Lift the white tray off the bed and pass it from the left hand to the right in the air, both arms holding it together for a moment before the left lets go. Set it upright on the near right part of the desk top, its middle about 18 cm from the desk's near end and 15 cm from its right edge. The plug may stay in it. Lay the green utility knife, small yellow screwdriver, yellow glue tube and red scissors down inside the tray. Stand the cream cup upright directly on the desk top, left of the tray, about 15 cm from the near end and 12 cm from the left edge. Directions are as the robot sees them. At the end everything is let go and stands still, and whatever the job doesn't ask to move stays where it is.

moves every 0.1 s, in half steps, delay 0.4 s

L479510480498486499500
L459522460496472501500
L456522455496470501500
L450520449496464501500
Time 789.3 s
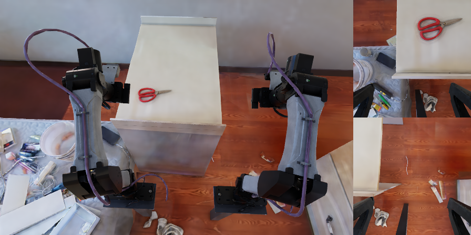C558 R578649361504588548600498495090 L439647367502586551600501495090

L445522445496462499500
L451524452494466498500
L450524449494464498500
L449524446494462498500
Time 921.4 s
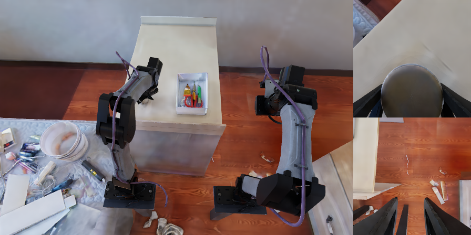C558 R578659361503587548600499496032 L453691401464587534574504567060

L513498492503500492526
L511496491502500494526
L507496492502500494523
L501484498
L497480501
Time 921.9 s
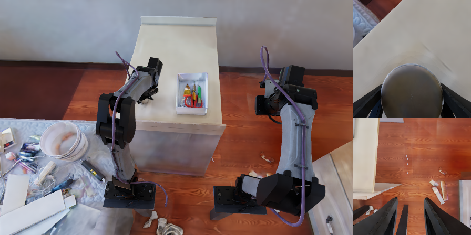C558 R578659361503587548600499496032 L453691401465587535574503567062

L497480501
L497446501
L497416501
L496386494
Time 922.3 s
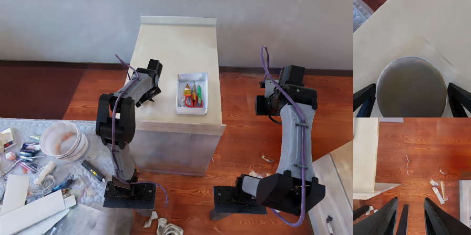C558 R578659361503587548600499496032 L455692400468588534574501567085

L494376481
L492388449494498504500
L490400429492498506500
L489440439489498507500
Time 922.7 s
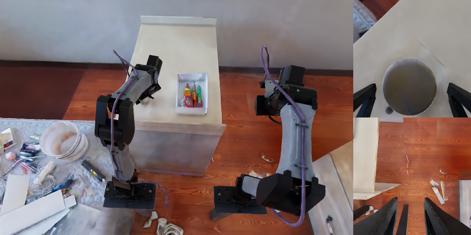C558 R578659361503587548600499496032 L455682402469587538574497567085

L487470458489498507500
L486494478491498508500
L489502490493498508500
L491502497496498507500
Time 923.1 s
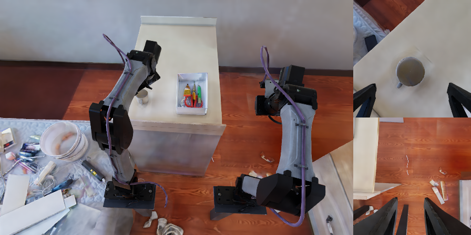C558 R578659361503587548600499496032 L456665396470587539574495567085

L492500499498498506500
L493500502
L494500504
L496500505
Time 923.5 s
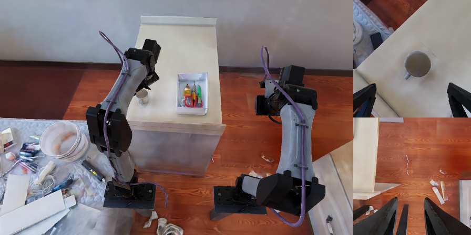C558 R578659361503587548600499496032 L455664393469588537574498567085

L499502504
L501506503
L501508503
L499506502
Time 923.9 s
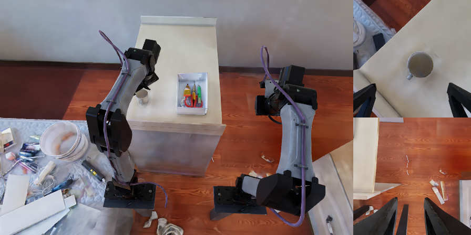C558 R578659361503587548600499496032 L454663393467587537573499568085

hold
hold
hold
hold
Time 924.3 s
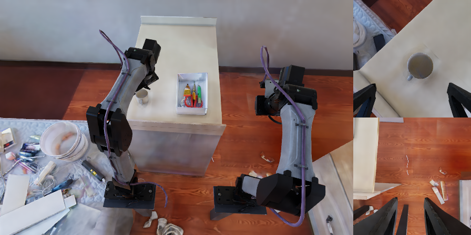C558 R578659361503587548600499496032 L454664393467587536573500568085

hold
hold
hold
hold
